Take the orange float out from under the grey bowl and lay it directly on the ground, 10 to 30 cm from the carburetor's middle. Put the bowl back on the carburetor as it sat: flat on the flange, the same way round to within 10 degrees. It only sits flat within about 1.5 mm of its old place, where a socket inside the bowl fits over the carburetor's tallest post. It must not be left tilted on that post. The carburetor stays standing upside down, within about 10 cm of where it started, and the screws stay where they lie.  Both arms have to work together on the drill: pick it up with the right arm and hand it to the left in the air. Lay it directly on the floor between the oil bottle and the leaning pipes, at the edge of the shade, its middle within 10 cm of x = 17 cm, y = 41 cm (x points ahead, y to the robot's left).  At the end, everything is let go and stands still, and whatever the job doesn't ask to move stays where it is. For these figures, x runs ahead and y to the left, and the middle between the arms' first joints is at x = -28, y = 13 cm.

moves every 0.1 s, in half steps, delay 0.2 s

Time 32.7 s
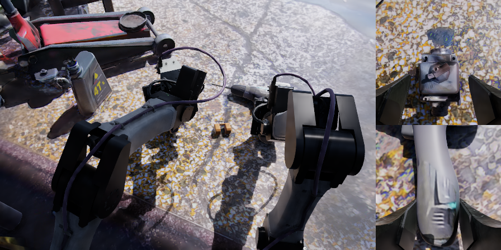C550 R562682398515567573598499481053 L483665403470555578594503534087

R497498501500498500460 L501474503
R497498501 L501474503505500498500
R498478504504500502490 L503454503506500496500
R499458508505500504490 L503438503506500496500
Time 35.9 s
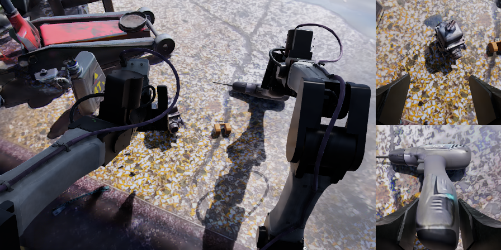C550 R567652417513567573595512472053 L471639373515550585599493487087

R518350546535506495490 L502464479520530493500
R518350546535506495490 L498468478518526492500
R517356548540506492490 L499460487518520492500
R516340550542506491490 L502452479523528492500
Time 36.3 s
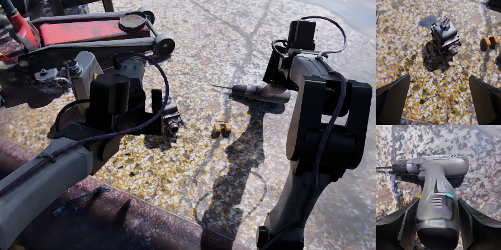C550 R568649417514569571595512470053 L470638370523547585597491479087

R515346547542504491490 L505464483519524495500
R515346549542504491490 L501466487517518494500
R513354548545504490490 L508464501517514496500
R515358549547502491490 L509472506515512495500
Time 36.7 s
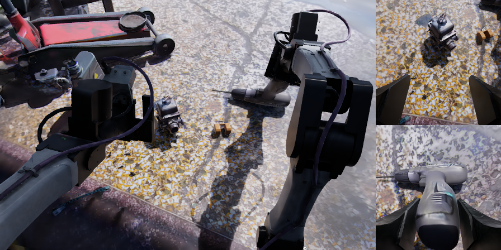C550 R568647417514571569594512469053 L470635367530544585595489472087

R514358551547502491490 L504474506514508497500
R513358553547502491490 L503474508514508497500
R514362551547502491490 L502476505514506497500
R513366548544502492490 L500476496512508496500
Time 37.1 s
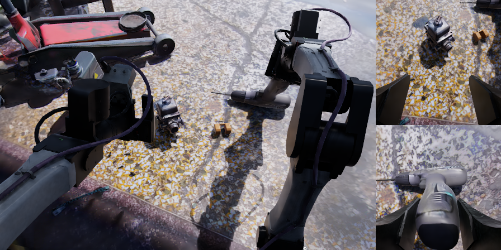C550 R569645418515570570594511468053 L470634367533542584594489469087

R497358533541492495490 L491476470512520496500
R485346522538482496490 L481476447513532495500
R483360515536480497490 L485480451510530496500
R463374489533466498490 L491480442510538496500
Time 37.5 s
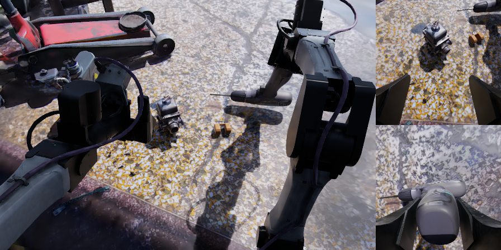C550 R570636422516564575595511470053 L468631364540536584592489462087

R446388469528454501490 L497484432510546496500
R429402452525442502490 L488490417509552495500
R419414445525436502490 L488486409509554493500
R413426443524432503490 L496490403505558493500
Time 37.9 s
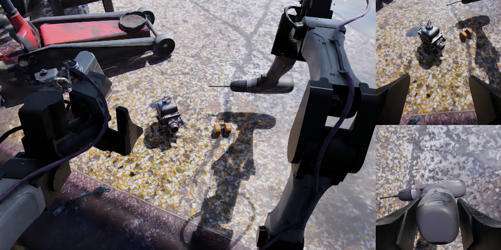C550 R567625419505560580598512485053 L462626356554528580584491447087

R410442440523430503490 L500502399500560494500
R410456440519428506490 L506510412496552494500
R409466437517428505490 L511516425492544493500
R406470434515426506490 L518516445488532493500
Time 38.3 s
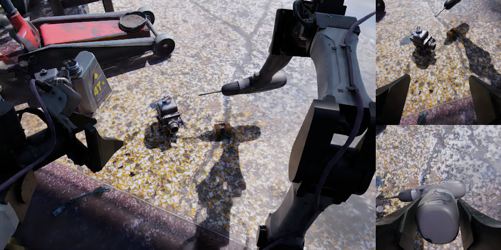C550 R558616410483555582599512512053 L457621345570520569570497429087

R401470430514426508490 L518516462488522493500
R397470424515424510490 L515514474485514494500
R394468420515424510490 L509512482487508495500
R389468416514422512490 L507512488485504494500
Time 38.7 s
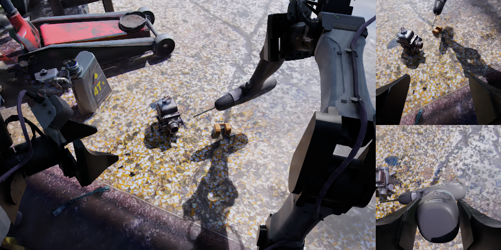C550 R549614402462554575592510538053 L458621340578518560561497421087

R384470414512422513490 L505510489485502494500
R405474431509438515490 L504510491486502497500
R398470428508436516490 L502508494488500497500
R391466423510434519490 L501504498493500497500
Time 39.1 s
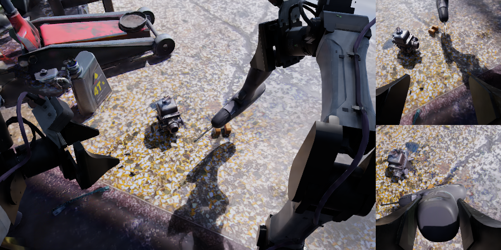C550 R541613394446554565579508560053 L459622339580519558559494420087

R403464430510442519490
R394466422506438522490
R388472414504436523490
R395474418501442524490 L499496502
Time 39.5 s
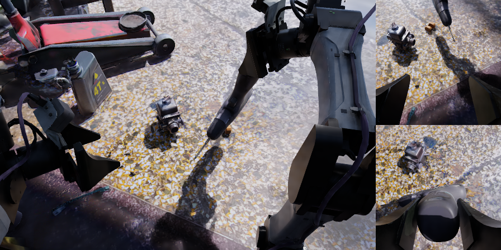C550 R533612389435553555566504575053 L459623338580520557559491420087

R391478412498440525490
R387478406496440526490
R394478409496442526490
R390480405495442528490
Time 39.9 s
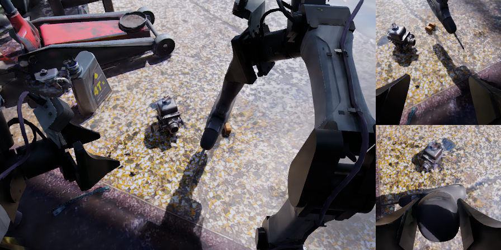C550 R522612383427554542550501587053 L459623338580520557559491420087

R388480403493442527490
R392482404491444527490
R390484399489442528490
R393486396485442526490
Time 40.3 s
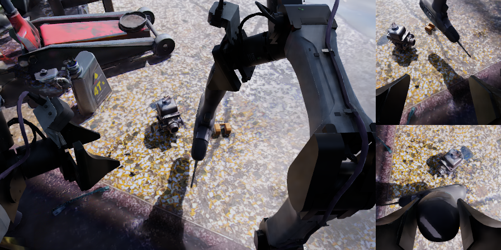C550 R510612377421554527531497595053 L459623338580520557559491420087

R400488401485446526490
R399490398483446526490
R400492401481444525490
R406494403479446524490
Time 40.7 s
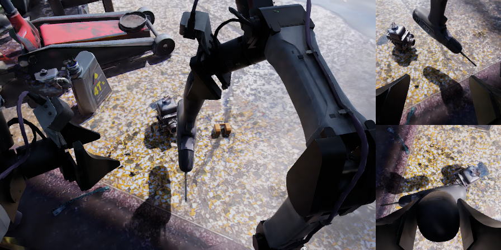C550 R498612369417555512511495599053 L459623338580520557559490420087

R413496411478448523490
R423500419475454520490
R430504428473458519490
R438506434472462517490
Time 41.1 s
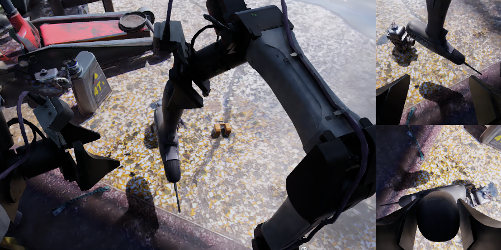C550 R487611361416554498493492599053 L459623338580520557559490420087

R448504438472466517490
R459500442472470517490
R462500444472472517490
R465500443472472517490
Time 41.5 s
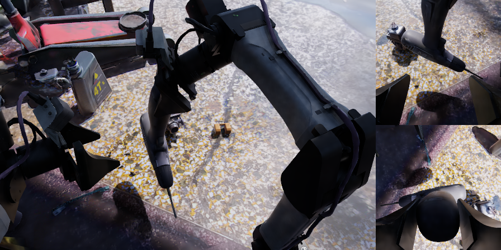C550 R481612358417555491484492598053 L459623338580520557559490420087

R463502442470472516490
R462504439470472516490
R461504441468472515490
R465502443470472516490
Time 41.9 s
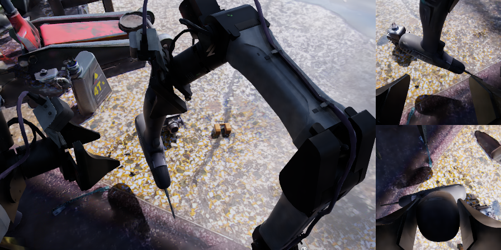C550 R479612357417555488480491598053 L459623338580520557559491420087

R470502447470476516490
R477500450470478516490
R479500450468478515490
R479498450468478515490
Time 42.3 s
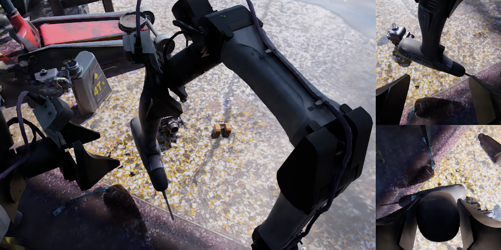C550 R477613356418555486478491597053 L459623338580520557559491420087

R480498449468478515490
R480498449470480516490
R484490450472484517490
R486484455476486516490
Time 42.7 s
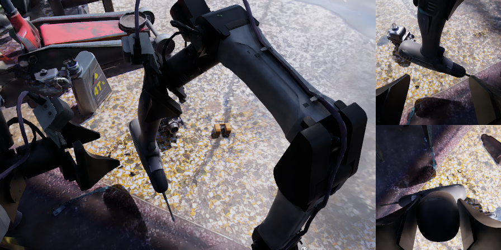C550 R476615355418555482475494597053 L459623338580520557559491420087

R487484462481488516490
R491488470484490513490
R492490477487492512490
R494492483487494510490
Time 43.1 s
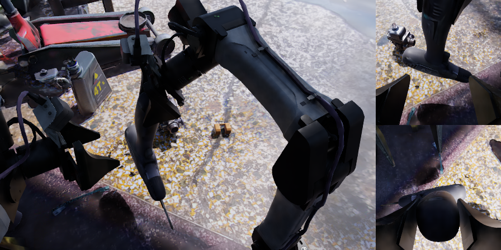C550 R475614352417551476471498596053 L459623338580520557559491420087

R495496487491496507490
R497500490492498503490
R500504496493500501490
hold
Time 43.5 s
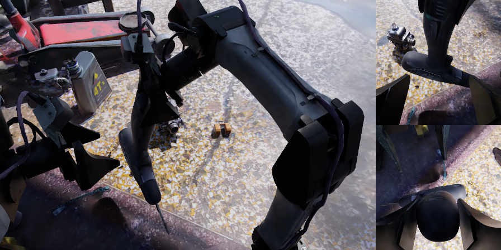C550 R474612350416547472469500595053 L459623338580520557559491420087

hold
hold
hold
hold
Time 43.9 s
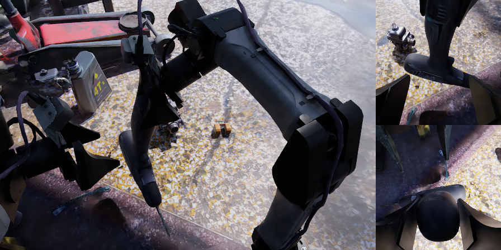C550 R474613349416546472469501595053 L459623338580520557559491420087

hold
hold
hold
hold
